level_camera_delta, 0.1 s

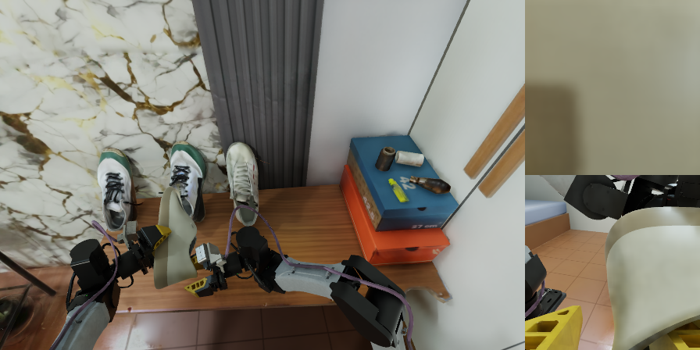R -194 654 276, -95 4 -31, -31 -5 95, 41. L -263 637 371, 75 11 65, 15 -99 0, 85. Camera 872, -1 72 69, 100 2 0

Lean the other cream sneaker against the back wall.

R500497500502500501459 L501502500500500500459
